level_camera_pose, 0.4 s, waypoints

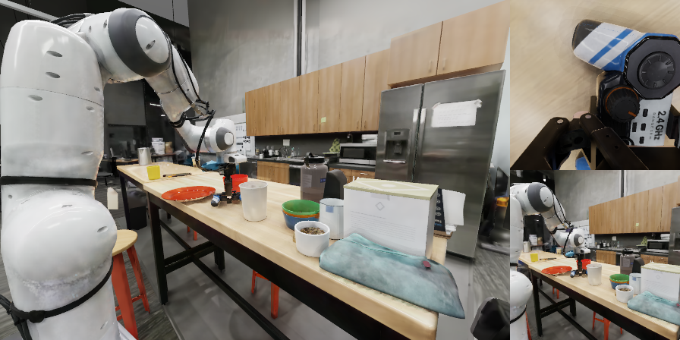R -123 254 819, 0 100 0, -13 0 99, 58. Camera 269, -1 15 99, 100 4 0
R469564455500600500487500599058

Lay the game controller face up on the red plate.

R469560455499600500486500599018
